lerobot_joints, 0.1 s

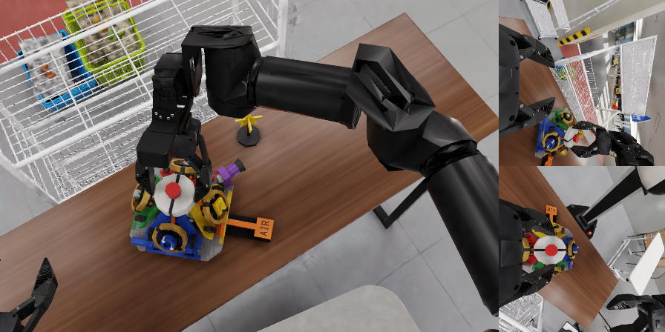R joints -80 -13 95 -53 -26 -15 84, 461 25 195, -39 33 -86, 64 77 0, 75. L joints 31 63 18 -124 57 26 -10, 483 290 239, 77 -47 -43, -52 -85 0, 76. Camera 152 51 1089, 31 -18 -93, -51 -86 0
{"right_j1.pos": -79.8, "right_j2.pos": -13.1, "right_j3.pos": 95.5, "right_j4.pos": -52.9, "right_j5.pos": -25.9, "right_j6.pos": -14.7, "right_j7.pos": 84.4, "right_grip.pos": 77, "left_j1.pos": 30.9, "left_j2.pos": 63.1, "left_j3.pos": 17.9, "left_j4.pos": -124.0, "left_j5.pos": 57.1, "left_j6.pos": 25.8, "left_j7.pos": -10.5, "left_grip.pos": 78}

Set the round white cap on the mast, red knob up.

{"right_j1.pos": -79.8, "right_j2.pos": -13.1, "right_j3.pos": 95.5, "right_j4.pos": -52.8, "right_j5.pos": -25.8, "right_j6.pos": -14.8, "right_j7.pos": 84.4, "right_grip.pos": 60, "left_j1.pos": 30.9, "left_j2.pos": 63.1, "left_j3.pos": 17.9, "left_j4.pos": -124.0, "left_j5.pos": 57.1, "left_j6.pos": 25.8, "left_j7.pos": -10.5, "left_grip.pos": 78}
